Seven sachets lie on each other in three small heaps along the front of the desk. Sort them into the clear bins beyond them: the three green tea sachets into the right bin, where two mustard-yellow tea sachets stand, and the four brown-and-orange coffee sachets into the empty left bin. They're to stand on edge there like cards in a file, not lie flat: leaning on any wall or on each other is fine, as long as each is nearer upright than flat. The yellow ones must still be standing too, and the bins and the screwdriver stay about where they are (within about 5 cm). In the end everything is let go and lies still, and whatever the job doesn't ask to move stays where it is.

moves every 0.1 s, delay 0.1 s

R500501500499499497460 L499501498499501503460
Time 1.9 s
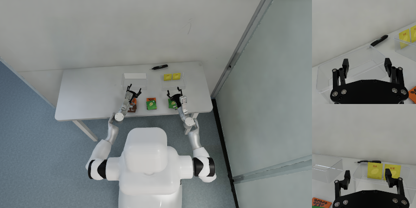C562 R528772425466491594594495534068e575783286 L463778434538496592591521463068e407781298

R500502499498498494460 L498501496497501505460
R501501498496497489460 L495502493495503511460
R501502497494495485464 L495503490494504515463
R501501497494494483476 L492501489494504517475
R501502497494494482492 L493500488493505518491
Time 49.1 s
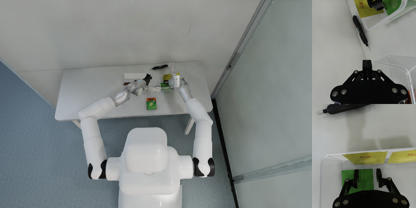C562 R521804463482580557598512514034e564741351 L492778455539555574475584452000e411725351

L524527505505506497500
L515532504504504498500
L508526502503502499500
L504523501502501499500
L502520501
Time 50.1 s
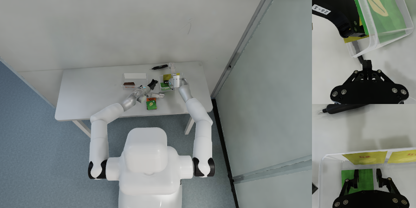C562 R521805463482580557598512514034e564741351 L502797459549543576476590464000e422739351

L500508500
L500509500501501499500
L501509500e503510497
L500508499
L501504499
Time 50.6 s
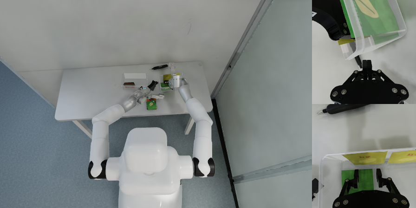C562 R521805464482580557598512514034e564741351 L502800459550542576477591465000e423741350

hold
hold
hold
R501503500 L502501500
R502505499 L505500501
R501506499 L506500500
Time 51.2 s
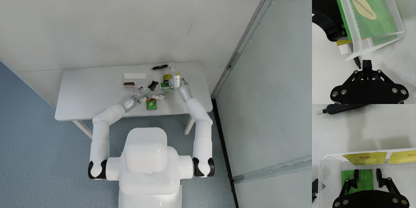C562 R521805464482580557598512514034e564741351 L503800459550542576477591465000e424742350

R501507499 L506500500
R501507499 L504501501
R500506498 L503501501
R500505498
R500505499
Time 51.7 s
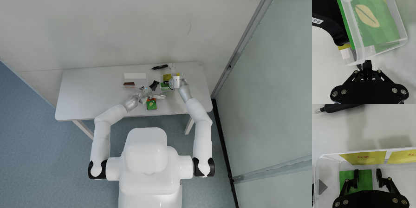C562 R522807464482580557598512514034e564741351 L505800459550542576477591465000e426742350

R500504499
R500503498
R500502499
R501502499
R501502499
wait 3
L501500500
R500501499 L502500500
R498501499
R496501499 L502500500
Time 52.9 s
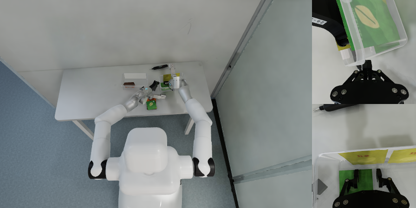C562 R521807464482580557598511514034e564741351 L505801459550542576477591465000e427742350

R494501499
R493501499
R494501499
R495501498
R495501498
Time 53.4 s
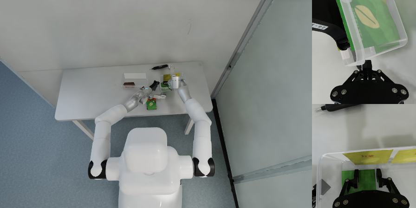C562 R520807464483580557598511514034e563742351 L506801459549542576477591465000e427742350

R495501498
R496501499
R496501499
R496501499
R496501499
R496501499
R496501499
R496501499
R496501498
R496501498
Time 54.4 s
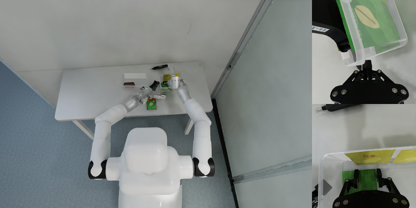C562 R520807463483580557598511514034e562742351 L506801459549542576477591465000e427742350

R495500498
R495499498
R495498499
R495496499
R495493499
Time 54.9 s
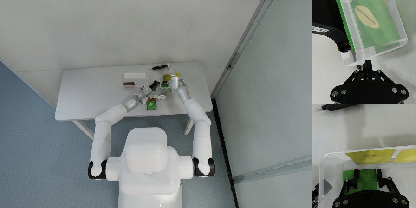C562 R519807463483580557599511513034e563742351 L506801459549542576477591465000e427742350

R495490499
R494488500
R493487501
R492486501
R493489501
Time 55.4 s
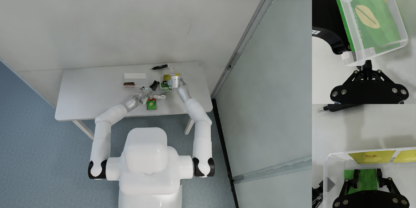C562 R519805463484581557599510513035e563741351 L506801459549542576477591465000e427742350

R493493501
R494494501
R494494501
R494495501
R494495501
R494496501
R495496501
R494492500
R492489500500499502500
R491487499500499505500
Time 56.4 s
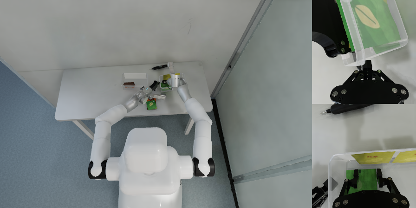C562 R519803463483581557599511513035e564741351 L506801459549542576477591465000e427742350

R491487499499499508500
R492489499499499509493
R501490501499501508493
R502490501499501510490 L498500501
R503493501499501511493 L498500501
